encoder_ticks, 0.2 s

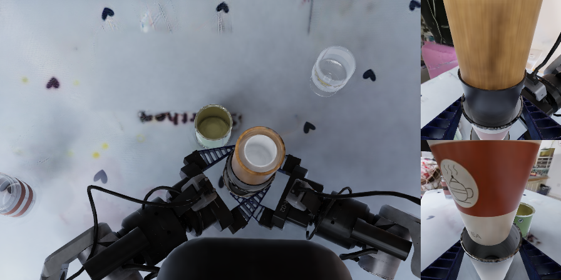R joints -24 -50 71 -79 -18 -41 -75, 299 -50 85, 40 91 -12, 92 -40 1, 77. L joints 2 36 -46 -122 12 7 87, 293 -56 209, 58 -80 -13, -81 -59 -1, 82. Camera 127 8 1145, 22 1 -98, 2 -100 0
1779,1480,2861,1150,1849,1581,1198,77,2066,2457,1523,659,2180,2129,3039,82

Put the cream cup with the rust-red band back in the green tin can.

1779,1480,2861,1150,1849,1581,1198,62,2067,2459,1529,646,2183,2133,3036,66
